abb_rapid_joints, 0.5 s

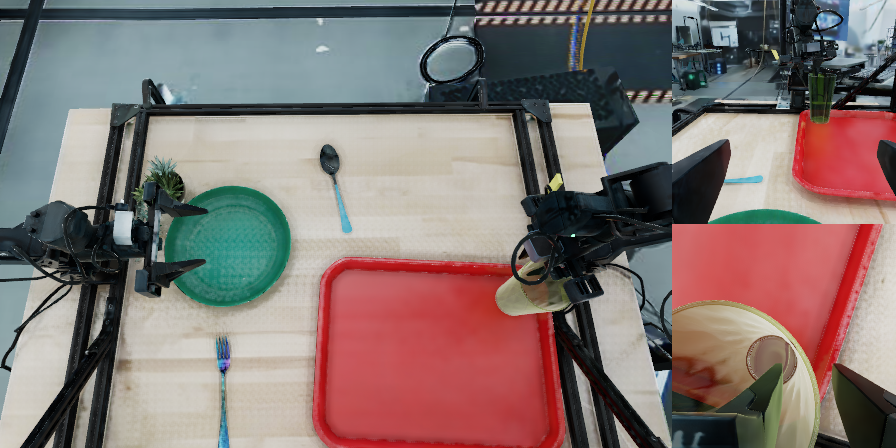R joints 4 39 42 -75 -9 -8, -34 -335 139, -16 30 -94, 97 24 -9, 27. L joints -2 0 0 2 -4 0, 5 217 198, 5 -100 3, -100 -5 0, 80. Camera -211 3 859, 33 -1 -94, -2 -100 0
T_ROB_R: MoveAbsJ [4.3,38.7,41.6,-75.4,-8.5,-8.1], vmax, fine, tool0;
T_ROB_R: g_MoveTo 26.8;
T_ROB_L: MoveAbsJ [-2.0,0.0,0.5,1.9,-4.4,-0.2], vmax, fine, tool0;
T_ROB_L: g_MoveTo 79.8;

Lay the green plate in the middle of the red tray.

T_ROB_R: MoveAbsJ [4.1,41.5,47.9,-79.1,-8.6,-8.7], vmax, fine, tool0;
T_ROB_R: g_MoveTo 27.6;
